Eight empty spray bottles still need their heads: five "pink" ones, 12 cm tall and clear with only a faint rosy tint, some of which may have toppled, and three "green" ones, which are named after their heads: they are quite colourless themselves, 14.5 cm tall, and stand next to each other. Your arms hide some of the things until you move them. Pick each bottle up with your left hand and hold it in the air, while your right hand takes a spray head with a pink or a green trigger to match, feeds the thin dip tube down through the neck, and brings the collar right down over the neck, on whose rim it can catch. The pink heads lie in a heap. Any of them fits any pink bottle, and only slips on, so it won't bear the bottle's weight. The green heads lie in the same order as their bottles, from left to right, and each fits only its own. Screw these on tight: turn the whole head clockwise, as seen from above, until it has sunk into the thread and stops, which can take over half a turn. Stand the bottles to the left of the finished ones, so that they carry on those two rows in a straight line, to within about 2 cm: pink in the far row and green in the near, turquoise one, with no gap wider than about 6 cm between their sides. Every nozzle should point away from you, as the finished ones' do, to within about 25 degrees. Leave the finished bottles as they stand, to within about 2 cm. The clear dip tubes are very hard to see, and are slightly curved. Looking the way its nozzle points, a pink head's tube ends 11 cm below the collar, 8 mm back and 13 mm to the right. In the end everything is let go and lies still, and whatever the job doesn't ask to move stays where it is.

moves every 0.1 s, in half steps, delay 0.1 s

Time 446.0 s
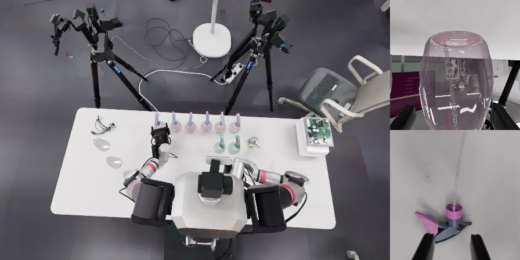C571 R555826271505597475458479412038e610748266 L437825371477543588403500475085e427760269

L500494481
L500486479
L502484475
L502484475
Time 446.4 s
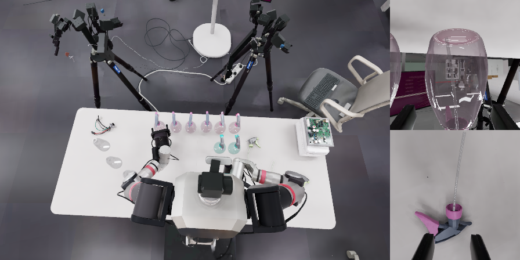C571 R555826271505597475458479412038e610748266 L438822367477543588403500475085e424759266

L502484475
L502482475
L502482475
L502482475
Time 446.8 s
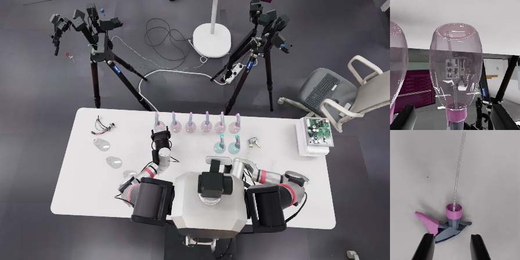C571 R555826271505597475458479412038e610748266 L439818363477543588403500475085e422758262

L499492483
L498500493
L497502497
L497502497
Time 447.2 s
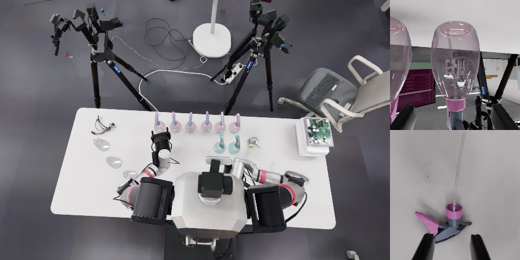C571 R555826271505597475458479412038e610748266 L439817360477543587403500475085e420758259

L497502497
L497502497
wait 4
L498500493e498500493
L493504468e495498475
L489506436502496501500e492496451
L484506405504492501500e492494428
L485500382506492502500e493488410
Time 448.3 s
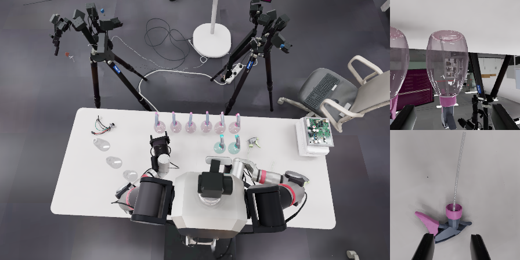C571 R555826271505597475458479412038e610748266 L437817349474541588404499472085e419756250

L485488363506492500500e494478395
L486472353509490499500e495464385
L489454351511488497500e499454384
L491438357514488496500e505442386
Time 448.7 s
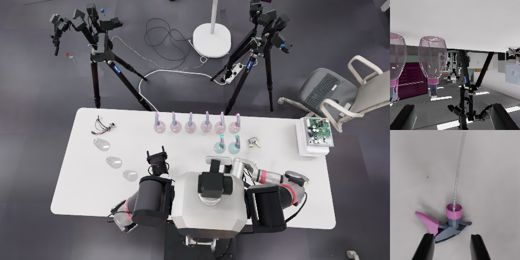C571 R555826271505597475458479412038e610748266 L434811320468534589406502466085e418749229

L495422366514488494500e509432392
L495412379516486495500e513426401
L496408394516486495500e517426415
L496412413514488494500e518428430
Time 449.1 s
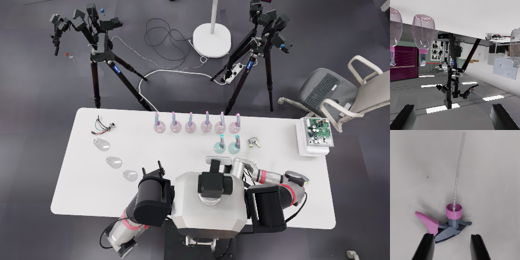C571 R555826271505597475458479412038e610748266 L433793295462524589410510459085e420736209

L496422434514490496500e515436446
L498440453511492499500e514452463
L500464473504496499500e509470478
L499486489e503488490
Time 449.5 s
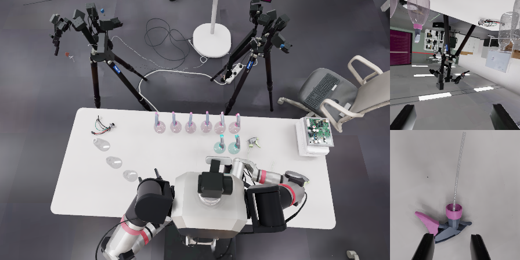C571 R555826271505597475458479412038e610748266 L432780285457518589412515455085e422726201

L500496500
hold
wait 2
L501506496e503502499
L502524482497502501500e509504497
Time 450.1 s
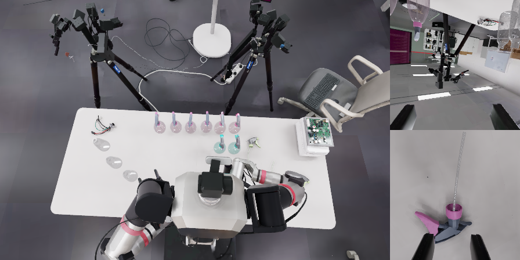C571 R555826271505597475458479412038e610748266 L432780285458518589412515455085e423725199

L503550463492504504500e516508495
L507570446487506506500e524510491
L510584430484508505500e530512491
L514592416480508504500e533512489
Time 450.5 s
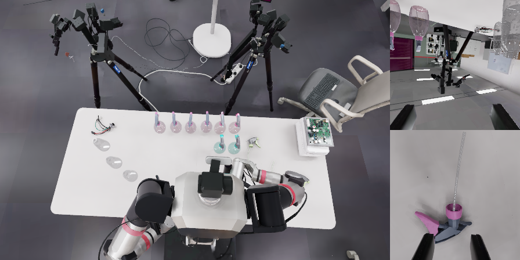C571 R555826271505597475458479412038e610748266 L434793275461523589410509458085e427727198

L515592406478510503500e535512490
L516586404477510501500e535510490
L516576404477510501500e532508491
L517562415479508500500e529508495
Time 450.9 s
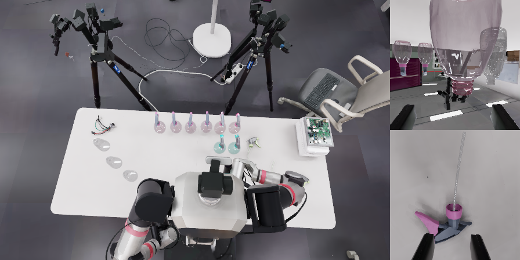C571 R555826271505597475458479412038e610748266 L437811256467537587407502464085e433729196

L513546433484506497500e522506497
L510526457490504497500e515504499
L504510482e507502498
L501502496
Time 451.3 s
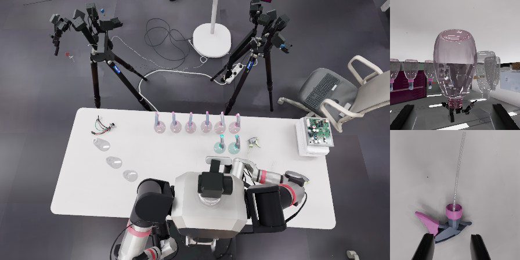C571 R555826271505597475458479412038e610748266 L439817246470544585406500467085e436729196

hold
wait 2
R499512496503500497500 L495506509
R498522493508498496500 L492512518
R495526488508498496500 L490514526
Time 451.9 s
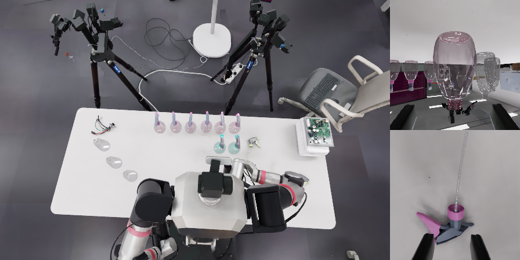C571 R555828271507597478458483411038e609749265 L439818247470544585406500467085e436730196

R497526489507500498500 L489514528
R497526489509500499500 L489512528
R499526489509498497500 L489512528
R497526489508498496500 L489512528
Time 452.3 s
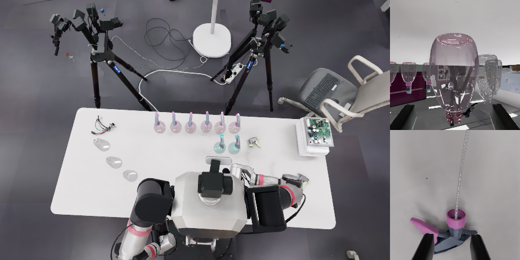C571 R555833269509598485459489410038e608751262 L437821252470544585406500467085e435732198

R497526489507500498500 L489512528
R499526489 L489512528
R501526492 L490512530
R499526496 L490512530
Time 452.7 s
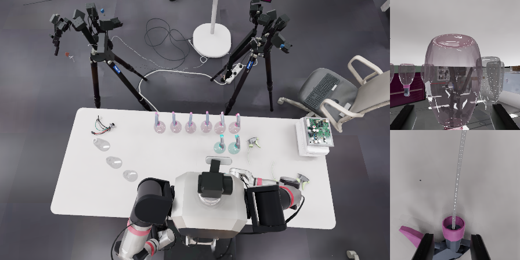C571 R555838268510599488458493409038e606753260 L435824257470545584406500467085e434735199

R499526496 L491512529
R502524494 L490510524
R502522494 L491510522
R501514496 L493506515
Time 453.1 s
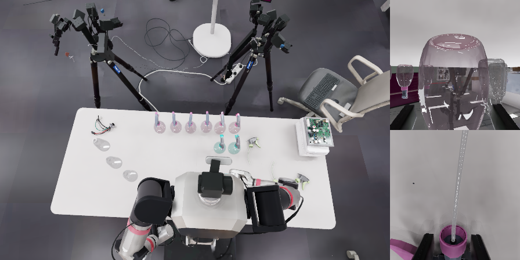C571 R555843267510599488458493409038e605754259 L433826262470544585406501467085e434737201

R498504499 L498502508
R498500499501498498462 L499502502499500502460
R498500499501498498462 L499500502500500500460
R498502499500500500472 L499500504500500500460
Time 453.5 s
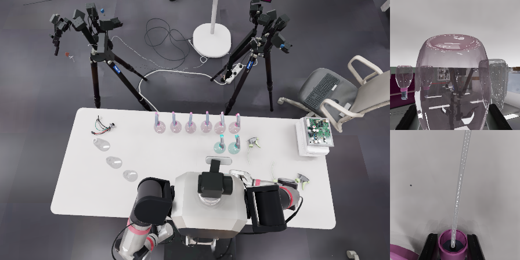C571 R555844267511599488459493409029e605754259 L433826262470544585406500467071e434737202

R497502501500500500472 L499500504500500500460
R498500499500500500472 L499500502502500501460
L499500502502500501460
R500490500 L500490500
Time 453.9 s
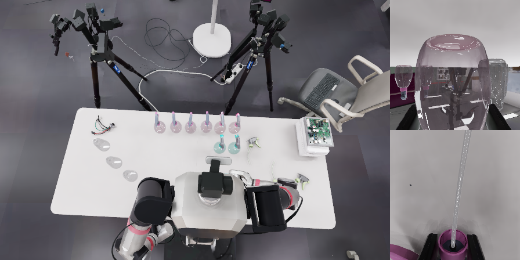C571 R555844267511599488459493409029e605754259 L432826262470544585406500467071e433737201

R499478502 L502478501
R502472501 L499472497
R500472500 L497472497
R500472500 L497472497
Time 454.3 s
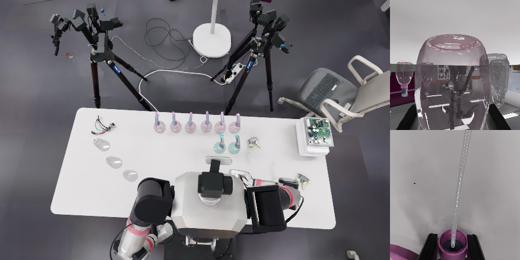C571 R555839266510599488459493409029e606753260 L433821263470543585406500467070e432734200

R499470502 L497470495
R501470503 L497470495
R502472501 L497472497
R502472501 L499472497
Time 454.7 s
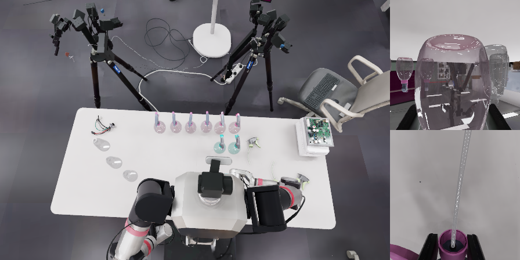C571 R555833267510599488459493409029e608752260 L433815263470543585406500467070e431729197

R500472500 L499472497
R501472503 L497472497
R502472501 L497472497
R502470501 L497472497
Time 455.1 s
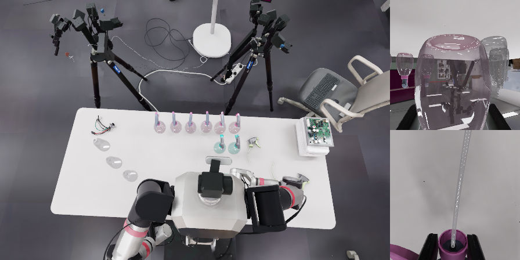C571 R555828267510599488459493409029e609750261 L433810263470543585406500467070e430724195

R500470500 L497472497
R499484502e505490516 L497482497
R501496503e504492514 L497494495
R502500501
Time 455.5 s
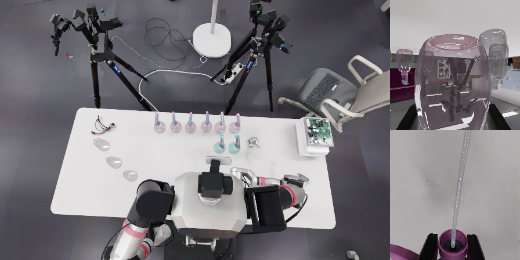C571 R555824267510599488459493409029e610749262 L433806263470543585406500467070e429721194

hold
hold
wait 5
R491498501499498504490e499500502
R466498508498494512490e493504508
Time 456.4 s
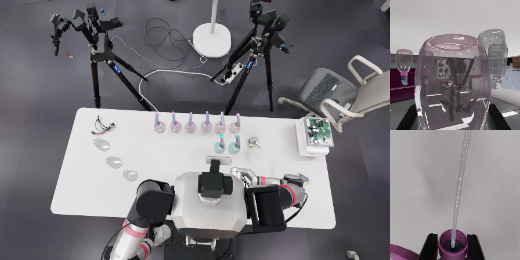C571 R555824266510599487460492409030e609750264 L433806262470543585406500467070e429721194

R428496521496490526490e482510517
R393488533492486537490e471516526
R364472545493484548490e461518536
R339452551496480560490e455518542
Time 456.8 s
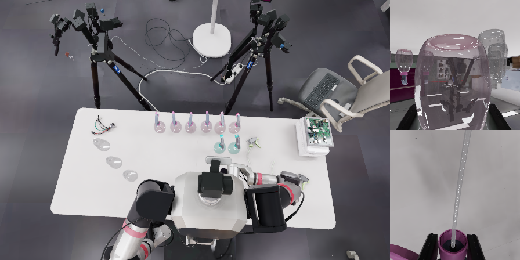C571 R534821272486597482473478406030e604752268 L433806262470543585406500467070e429721194

R322428558500478567490e447516546
R310400563502480574490e440514550
R309368565504482579490e435510551
R317340567510484581490e433506552
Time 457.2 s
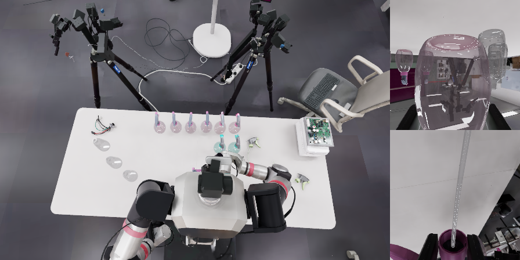C571 R496801283442577476503472404030e593755278 L433806262470543585406500467070e429721194

R332320566512488581490e432500550
R355306565512492580490e433496546
R381302563512498575490e437492541
R406310556510502568490e440490536
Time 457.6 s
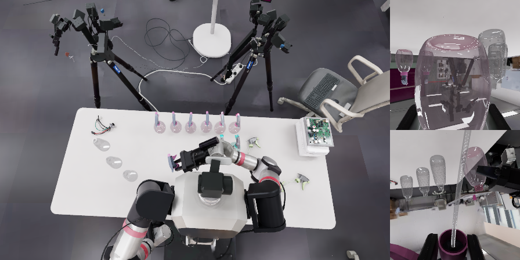C571 R465762296410535476522488403029e580754287 L433806262470543585406500467070e429721194

R432332548509504557490e448490530
R453358542506506546490e457490522
R471394531504504535490e467492517
R486438519502502520490e480494508
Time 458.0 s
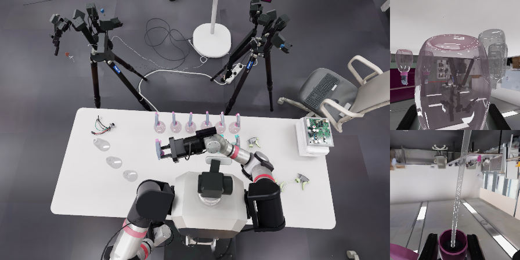C571 R454732304402503479521500402029e571753292 L433806262470543585406500467070e429721194

R495476509500502506490e492498504
R499492504
hold
hold
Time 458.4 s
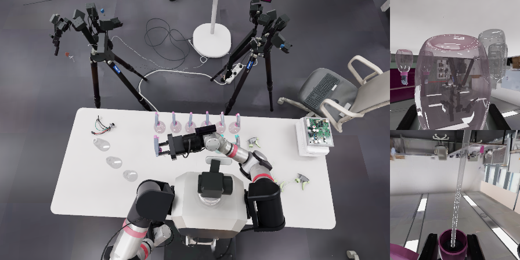C571 R453730305402500480520501402029e569752293 L433806262470543585406500467070e428720195

hold
L499498510500502500490e493500502
L493494534500510500490e473498512
L491484568499520502490e445496527
L497470602501530503490e421494544
L514458620503540499490e408488559
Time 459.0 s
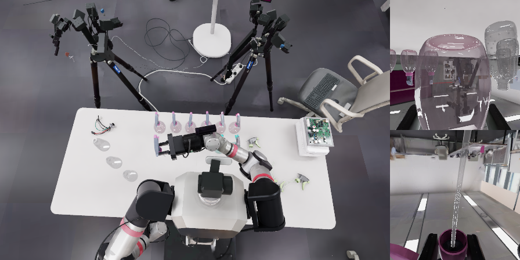C571 R453729305402500480520501402029e569752293 L432803274481544588402498480070e419719200

L537444627503548499490e403482572
L562432623503552499490e408478584
L582424606503556497490e417474589
L593420582505556497490e430470589
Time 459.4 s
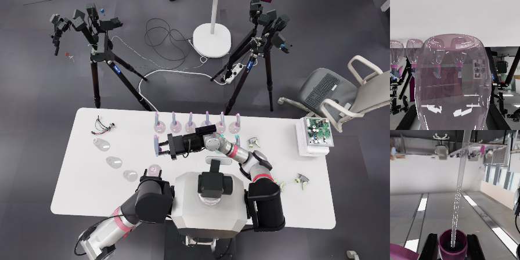C571 R453729305402500480520501402029e569752293 L443791297515544588401499517070e401715215

L592426555505550497490e447472580
L578442531503540497490e463476562
L550464516501524498490e480484538
L520482509500510500490e493494517
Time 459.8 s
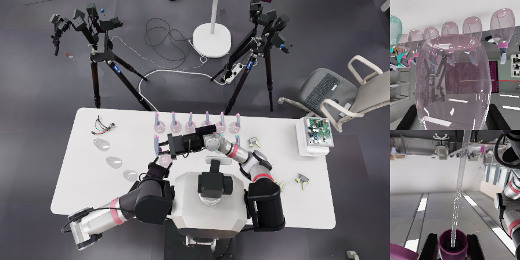C571 R453729305402500480520501402029e569752293 L458780304539543581410500543070e393710227

L507494504
hold
hold
hold
